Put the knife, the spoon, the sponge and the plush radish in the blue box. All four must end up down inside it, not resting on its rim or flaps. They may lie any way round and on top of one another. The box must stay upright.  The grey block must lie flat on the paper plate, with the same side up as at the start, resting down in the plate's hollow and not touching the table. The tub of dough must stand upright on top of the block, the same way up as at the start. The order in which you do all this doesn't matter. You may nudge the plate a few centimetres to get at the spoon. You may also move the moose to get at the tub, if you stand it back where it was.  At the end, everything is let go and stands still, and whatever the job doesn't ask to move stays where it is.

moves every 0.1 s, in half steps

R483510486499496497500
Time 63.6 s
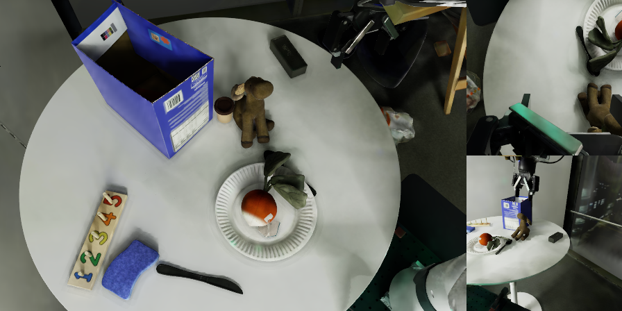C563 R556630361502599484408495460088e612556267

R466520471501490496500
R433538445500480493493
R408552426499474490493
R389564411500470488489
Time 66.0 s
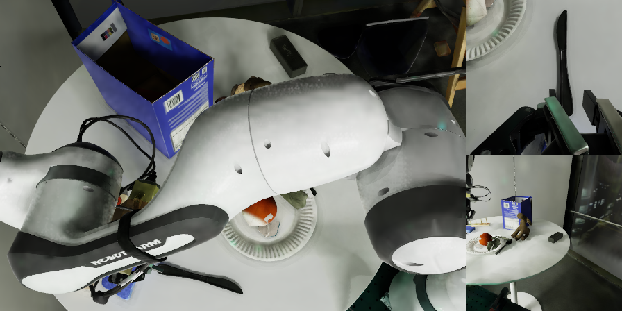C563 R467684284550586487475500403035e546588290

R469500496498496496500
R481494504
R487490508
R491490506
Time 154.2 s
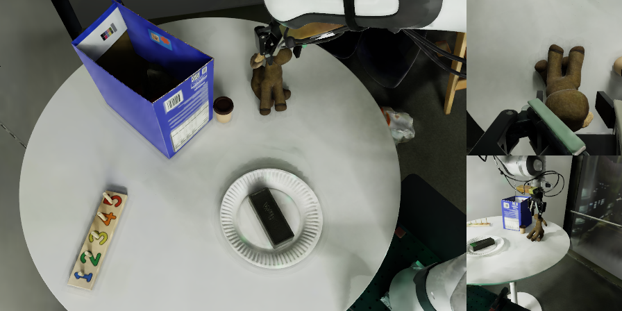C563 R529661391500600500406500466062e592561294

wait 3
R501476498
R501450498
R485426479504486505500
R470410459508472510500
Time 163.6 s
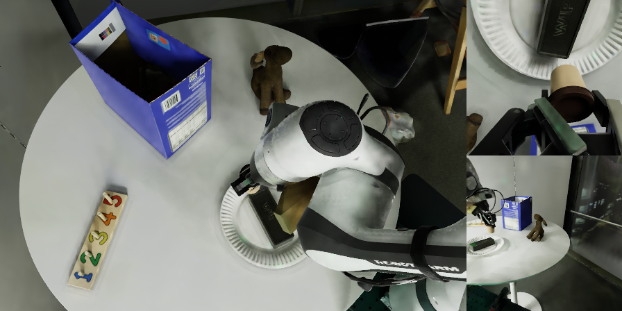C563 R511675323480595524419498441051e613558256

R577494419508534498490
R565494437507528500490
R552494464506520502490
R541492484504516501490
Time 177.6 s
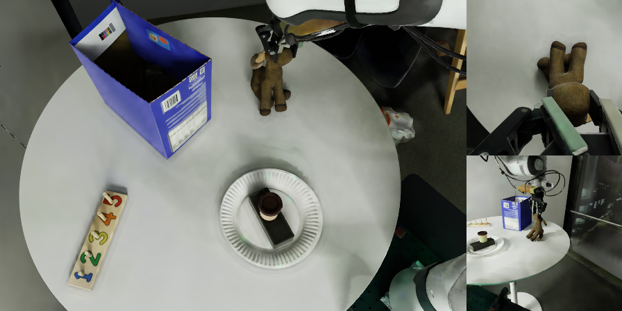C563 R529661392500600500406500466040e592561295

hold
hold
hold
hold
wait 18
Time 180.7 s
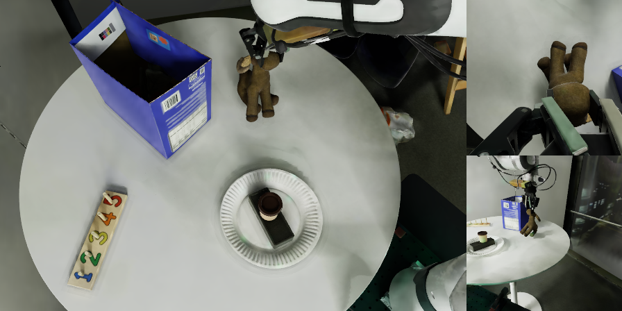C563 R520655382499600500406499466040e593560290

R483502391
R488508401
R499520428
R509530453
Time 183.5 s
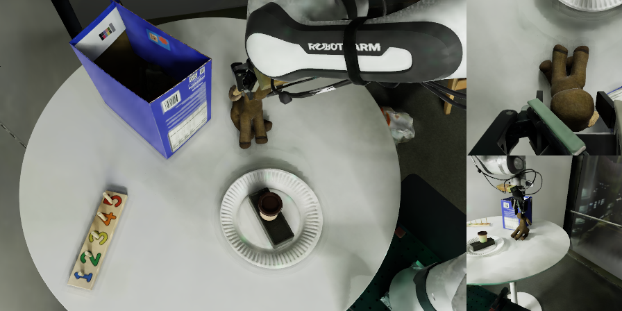C563 R517661367500600500406500466062e596558283

R499404502
R500368500
R501356498
R502360497
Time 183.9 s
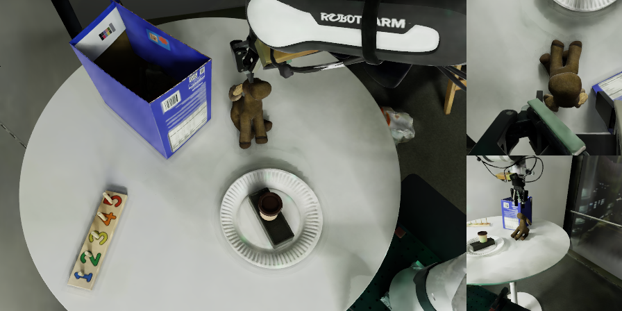C563 R517645368500600501406500466062e598557281

R502388497
R501414498
R500448500
R500472500
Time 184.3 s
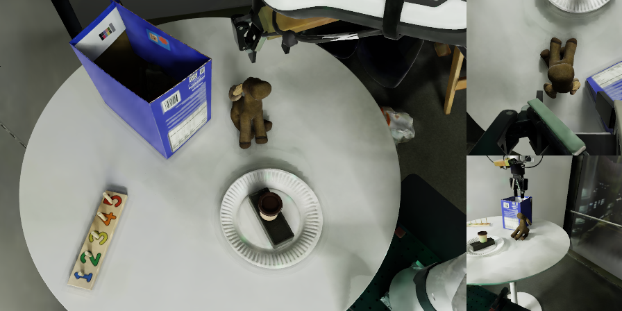C563 R517633368500600502406500466062e599557279

R500488500
R501494498
R500494500
R499494502
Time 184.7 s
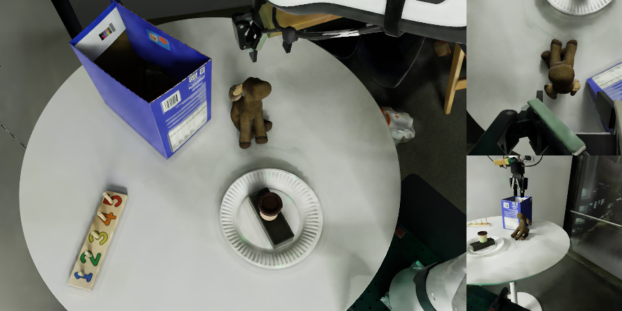C563 R518632367501600501406501466062e599557279

R496496502
R496498502
hold
hold
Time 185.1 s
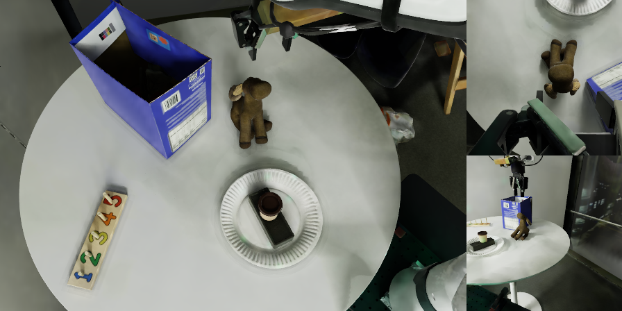C563 R517631368501600500406501466062e599557280

hold
hold
hold
hold
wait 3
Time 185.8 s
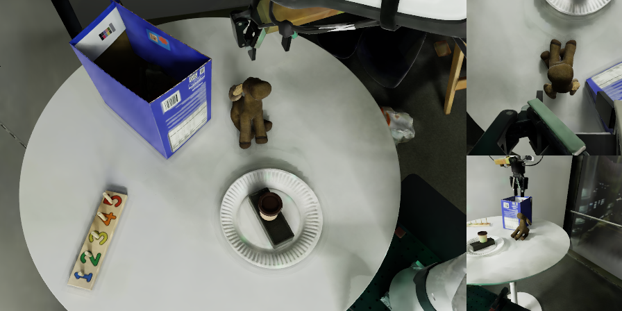C563 R517631368501600500406501467062e598557280

hold
hold
hold
hold
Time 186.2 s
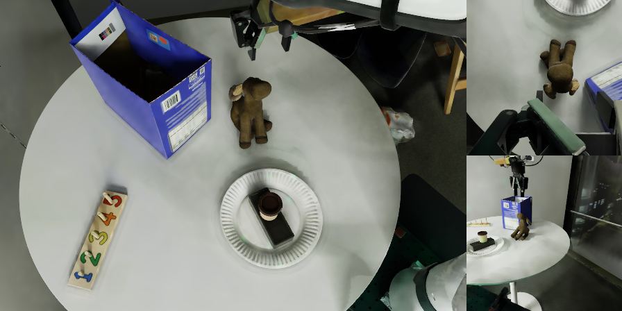C563 R517631368501600500406500466062e598557280

hold
hold
hold
hold
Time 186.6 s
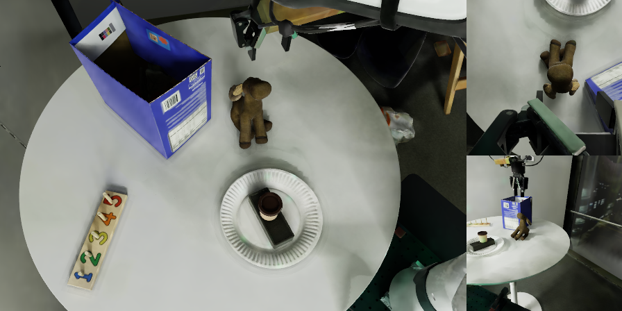C563 R517631368501600500406500466062e598557280

done
